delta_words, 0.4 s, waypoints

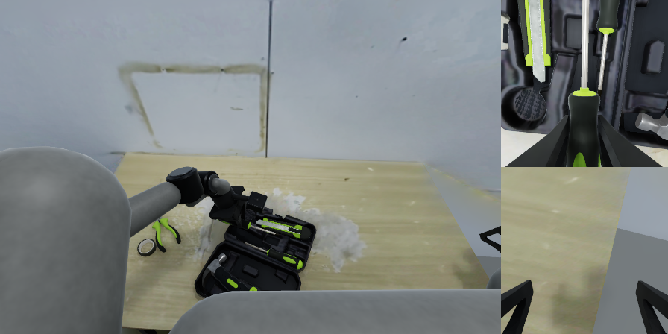R 594 551 296, -10 82 57, 98 -1 17, 89. L -42 603 371, 33 94 -10, -32 1 -95, 24. Base. Camera 699, -1 72 69, 100 2 0

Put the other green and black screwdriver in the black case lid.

L right 22 down 4 near 4 cw 6 close 24 B500500500
